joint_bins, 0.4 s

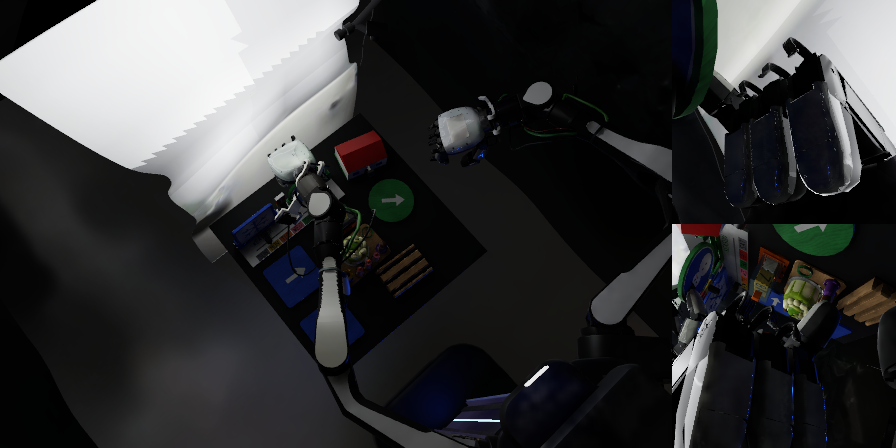R joints -16 -39 80 -97 55 27, 408 -291 161, -42 44 -79, -72 -69 -1, 24, tips 40 97 67, 43 46 72, 23 74 5, 38 72 -9, 49 71 -26. L joints 7 -105 111 63 29 -9, 622 -32 121, -3 -59 -81, 100 -5 0, 6, tips 35 -88 71, 34 -55 72, 17 -76 7, 31 -76 -4, 42 -79 -24. Camera 215 248 1392, 21 -19 -96, -68 -74 0

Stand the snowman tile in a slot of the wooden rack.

128 128 128 128 128 128 82 128 128 128 128 128 128 128 128 128 128 128 128 128 128 128 117 158 59 144 154 104 0 128 128 128 128 128 128 128 128 128 128 128 128 128 128 128
